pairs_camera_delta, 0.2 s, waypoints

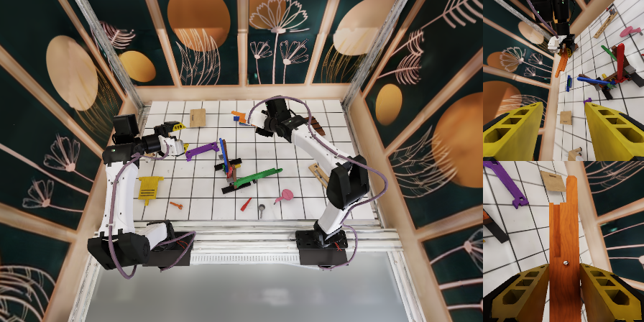R 79 -160 939, -35 -21 91, 27 -95 -11, 38. L -197 -85 772, 77 -27 58, 7 94 35, 54. Camera 951, -1 -51 -86

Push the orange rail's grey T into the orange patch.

R: position x=-66 y=+1 z=-59 rotation rx=+12.2 ry=-4.7 rz=-13.2 grip=-38 | L: position x=+37 y=-29 z=+21 rotation rx=+5.5 ry=-0.1 rz=-3.2 grip=-1
